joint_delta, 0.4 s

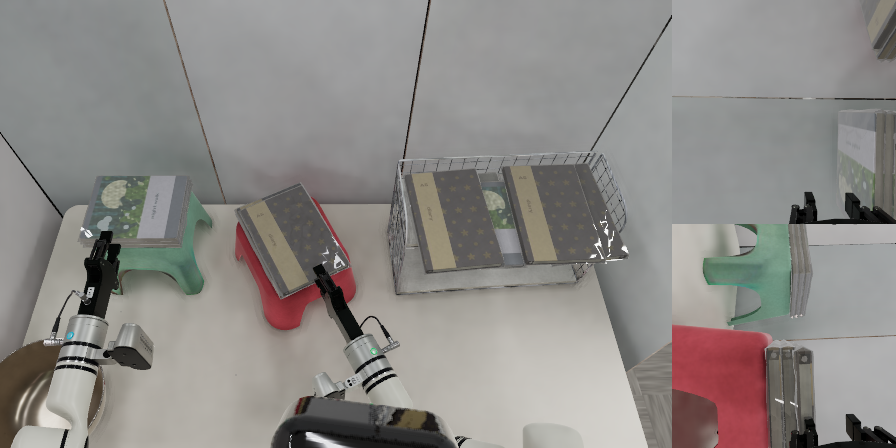R joints 26 124 -158 -50 80 -54 236, 448 22 176, 89 46 0, 0 0 100, 34. L joints 12 -107 95 82 -4 21 66, 466 375 262, 100 0 -1, -1 0 -100, 34. Camera -2 3 1048, 54 -1 -84, -1 -100 0

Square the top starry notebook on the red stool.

R534519515542506509519501 L500500500500500500500501
